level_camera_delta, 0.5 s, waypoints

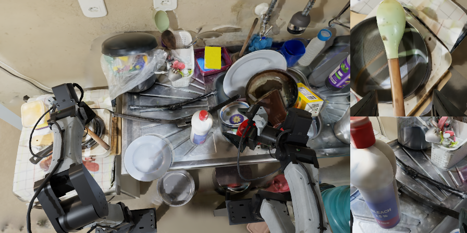R 180 695 278, -77 35 52, 57 1 82, 97. L -360 776 331, -33 87 36, 70 -3 72, 49. Camera 884, -1 92 40, 100 1 0

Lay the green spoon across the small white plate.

R500500500500500500501 L479517507497490502501
